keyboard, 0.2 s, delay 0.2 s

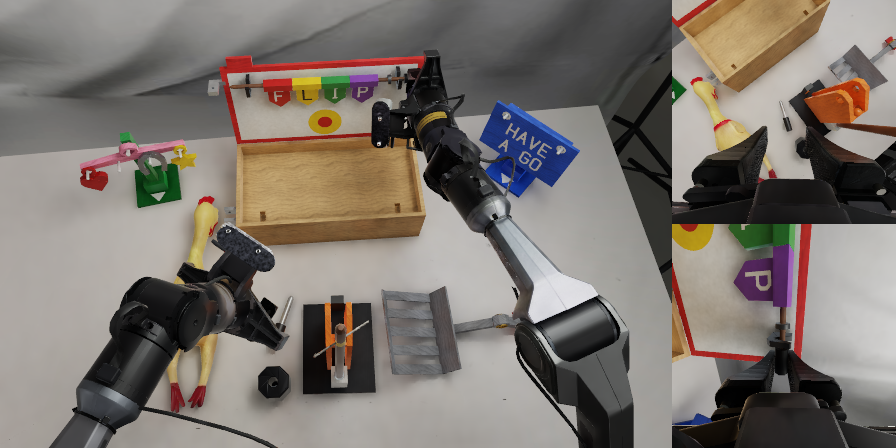R 127 659 571, -12 33 94, -1 -94 33, 14. L -111 691 210, 26 91 33, 81 -2 -59, 46. Camera 899, 0 90 43, 100 0 0

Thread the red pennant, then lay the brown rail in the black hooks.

R> x14 L> x1
